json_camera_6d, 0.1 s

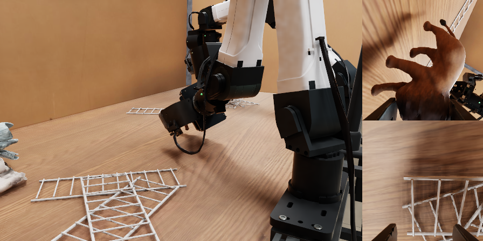R 113 -112 1187, 5 98 20, 61 -19 77, 42. L 33 -19 817, -19 19 96, -47 -88 8, 40. Camera 243, 0 -97 -24
{"right": {"position": [0.113, -0.112, 1.187], "rotation": [-0.793, -0.078, 0.604, 0.607, -0.189, 0.772], "gripper": 0.042}, "left": {"position": [0.033, -0.019, 0.817], "rotation": [-0.862, 0.441, -0.251, -0.473, -0.878, 0.079], "gripper": 0.040}}

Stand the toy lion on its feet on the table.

{"right": {"position": [0.116, -0.102, 1.186], "rotation": [-0.789, -0.066, 0.610, 0.611, -0.182, 0.770], "gripper": 0.042}, "left": {"position": [0.034, -0.007, 0.818], "rotation": [-0.860, 0.446, -0.248, -0.481, -0.871, 0.101], "gripper": 0.025}}
